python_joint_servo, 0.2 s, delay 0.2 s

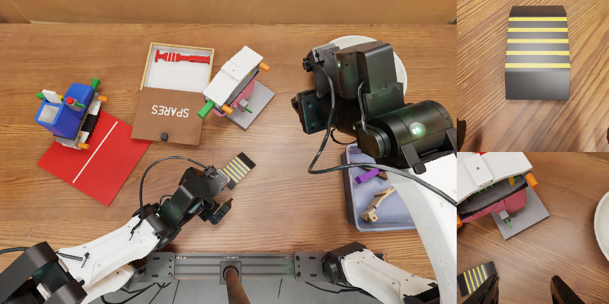R joints 20 76 86 -62 -2 1, 319 -130 313, 58 23 -78, 35 -94 -2, 38. L joints -45 73 13 12 -1 0, 198 49 38, 47 -47 -74, -71 -71 0, 94. Camera 55 23 816, 30 -1 -95, 0 -100 1
right.servo_j([0.342, 1.323, 1.493, -1.086, -0.036, 0.013])
right.gripper.move(0.038)
left.servo_j([-0.786, 1.275, 0.229, 0.206, -0.018, 0.005])
left.gripper.move(0.094)

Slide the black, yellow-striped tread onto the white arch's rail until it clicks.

left.servo_j([-0.790, 1.277, 0.260, 0.213, -0.019, 0.002])
